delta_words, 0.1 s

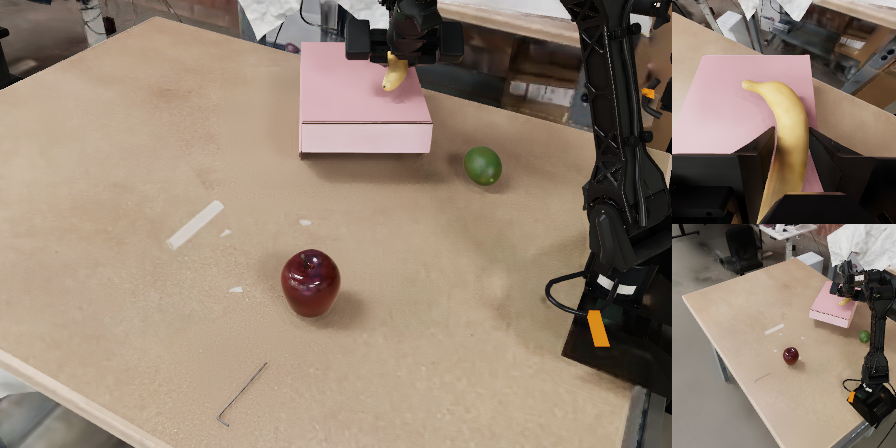R 118 464 996, -2 77 63, 100 1 3, 35. Camera 610, 2 64 77, 100 -3 0

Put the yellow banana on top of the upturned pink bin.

R left 3 down 11 away 2 tipaway 0 close 21
